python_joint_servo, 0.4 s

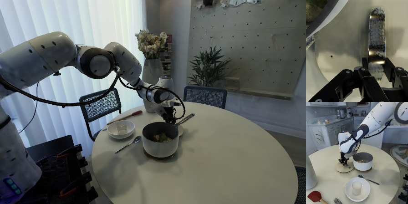R joints 2 66 3 -70 -6 142 12, 763 64 41, 10 -1 -99, 7 100 0, 27. Camera 188 -584 584, 52 76 -39, 82 -57 -2
arm.servo_j([0.043, 1.145, 0.058, -1.222, -0.106, 2.475, 0.203])
arm.gripper.move(0.027)

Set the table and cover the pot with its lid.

arm.servo_j([0.042, 1.137, 0.060, -1.232, -0.110, 2.470, 0.200])
arm.gripper.move(0.000)
